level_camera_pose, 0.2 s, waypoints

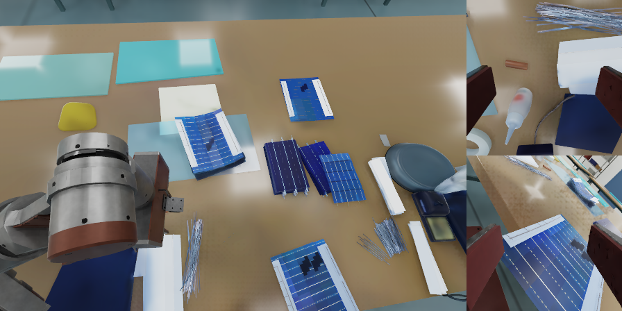R 261 595 -188, -68 30 67, 44 -56 70, 60. L -128 508 104, 1 100 1, 4 1 -100, 71. Camera 676, 5 89 44, 100 -5 0
R565649203432530567544444570060 L468627276501600501504501400071

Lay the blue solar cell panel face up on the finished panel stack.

R567651204432528568540436566060 L468627276501600500504500400070
